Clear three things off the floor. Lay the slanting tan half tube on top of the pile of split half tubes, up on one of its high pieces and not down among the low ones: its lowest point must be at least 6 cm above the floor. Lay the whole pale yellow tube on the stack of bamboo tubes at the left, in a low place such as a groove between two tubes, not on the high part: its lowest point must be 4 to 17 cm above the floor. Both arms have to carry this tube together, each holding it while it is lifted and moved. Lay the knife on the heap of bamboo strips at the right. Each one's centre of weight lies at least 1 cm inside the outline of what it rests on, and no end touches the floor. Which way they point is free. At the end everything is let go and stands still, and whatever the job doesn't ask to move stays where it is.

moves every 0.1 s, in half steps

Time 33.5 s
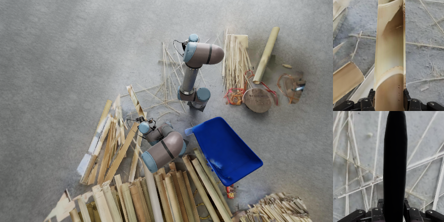C580 R558874453500600499594500535034 L450869287491598520591500542046

R743496493500528500490 L472392468502544499490
R744498489500528500490 L462414458502554499490
R743500487500528500490 L456430452500562500490
R743502480500528500490 L446448443502562499490
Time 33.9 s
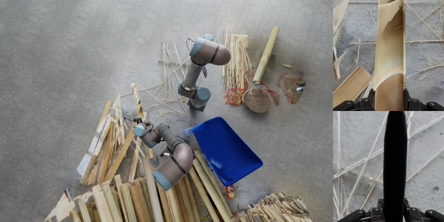C580 R587873452500600500597500523034 L446857283496598522598500522046

R744504478500526500490 L440462436503560501490
R745508473500526500490 L424488423503558501490
R744510471500526500490 L409510409503554501490
R744512470500528500490 L398532396500550500490
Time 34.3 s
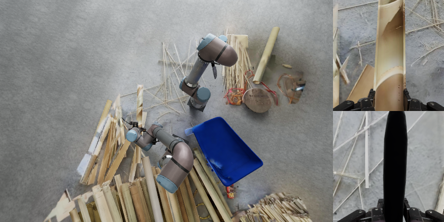C580 R616874449500600500599500512034 L437855274501597523600500497046

R745512467500528500490 L388548387500548500490
R745512467501528502490 L384558382500546500490
R744512465501528502490 L381564379502544499490
R740512466501526502490 L381566379502544499490
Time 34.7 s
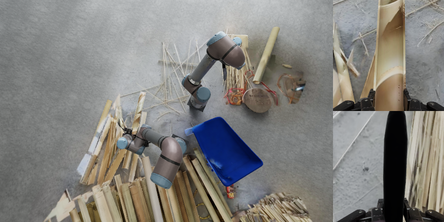C580 R646875446500600500600500501034 L424861260505597522598500478046

R736512466500526500490 L381566379502542499490
R706520470500522500490 L396564390502538499490
R677528474500520500490 L409562405502532499490
R632554479500516500490 L432556428502524499490
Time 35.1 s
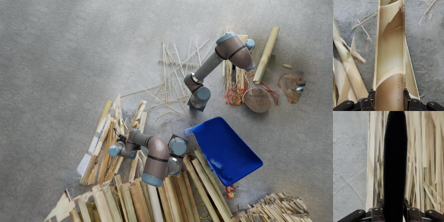C580 R669876443500600500600500492034 L412868248509597522593500464046

R598576485500512500490 L453552451502516499490
R562600489500508500490 L470552470500510500490
R538616493 L483552483500506500490
R522608496 L490552491
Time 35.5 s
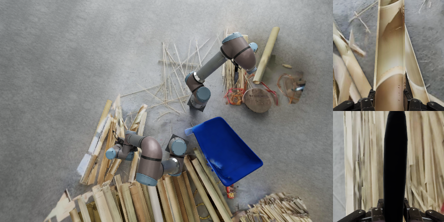C580 R680886441500600500599500487034 L407874243510597522591500458046

R512596498 L494554494
R506578498 L497540497
R504566499 L499528496
R502546499 L499518498
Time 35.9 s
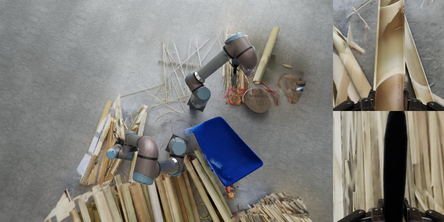C580 R681897441500600500599500487034 L406879242510597522590500457046

R502530499 L501510497
R502518499 L499506498
R502510499 L501504497
R502506499
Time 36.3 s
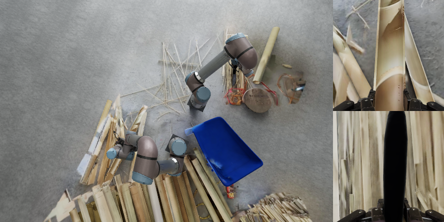C580 R681900441500600500599500487034 L406881242510597522590500457046

hold
hold
hold
hold
hold
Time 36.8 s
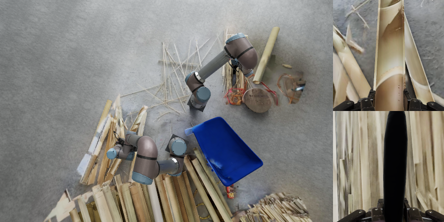C580 R681901441500600500599500487034 L406881242510597521590500457046

R500498500500498500522 L499500503502500499525
R500498500500498500522 L499500503502500499525
R500498500500500500522 L499500503502500499525
R500498500500500500522 L498500501500500500525
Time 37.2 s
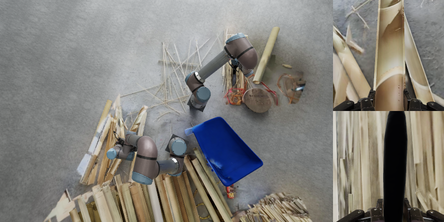C580 R681901441500600500599500487045 L406881242510597522590500457054

R500498500500500500519 L498498501500500500525
L500500500500500500509
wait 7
R500484500 L500484500
R500468500 L500468500
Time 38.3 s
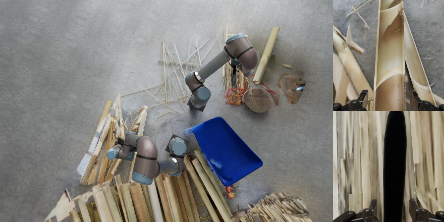C580 R681900441500600500599500487056 L406880242510597522590500457070

R500436500 L500436500
R500408500 L500406500
R500380500 L498376501
R500360500 L498356501
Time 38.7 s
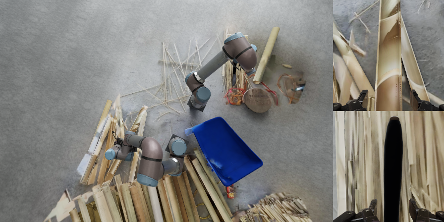C580 R681890441500600500599500487056 L406871242511597522590500457070

R498356501 L498352501
R498356501 L500354500
R500378500 L500376500
R500398500 L500396500
